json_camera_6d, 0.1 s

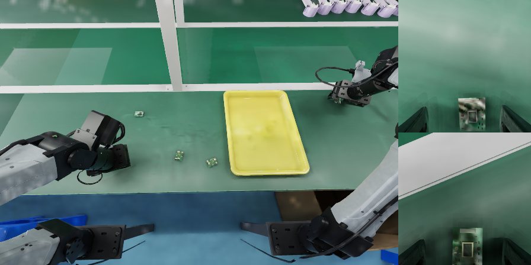R 557 -136 673, 14 7 99, 94 32 -15, 63. L -264 92 543, -10 22 97, 96 -24 15, 61. Camera 552, 1 -45 -89
{"right": {"position": [0.557, -0.136, 0.673], "rotation": [0.321, -0.947, 0.020, 0.937, 0.315, -0.149], "gripper": 0.063}, "left": {"position": [-0.264, 0.092, 0.543], "rotation": [-0.268, -0.945, 0.186, 0.958, -0.242, 0.154], "gripper": 0.061}}

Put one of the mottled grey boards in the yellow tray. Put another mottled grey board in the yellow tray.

{"right": {"position": [0.556, -0.133, 0.675], "rotation": [0.323, -0.946, 0.031, 0.937, 0.314, -0.154], "gripper": 0.062}, "left": {"position": [-0.261, 0.097, 0.548], "rotation": [-0.268, -0.946, 0.183, 0.958, -0.242, 0.152], "gripper": 0.062}}
